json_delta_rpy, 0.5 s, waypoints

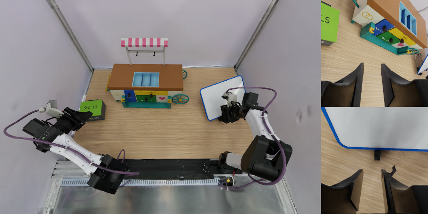R 261 -352 79, 48 25 -84, 37 -93 -6, 33. L 210 378 247, 92 -20 -34, 8 -75 66, 28. Camera -116 13 863, 51 2 -86, -1 -100 -2

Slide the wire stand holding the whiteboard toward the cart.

{"right": {"position": {"x": 5.2, "y": -6.7, "z": -4.3}, "rotation": {"roll": -3.5, "pitch": 0.2, "yaw": 1.6}, "grip": 0.39}, "left": {"position": {"x": 0.2, "y": 0.8, "z": -3.0}, "rotation": {"roll": -0.4, "pitch": 0.5, "yaw": 0.3}}}
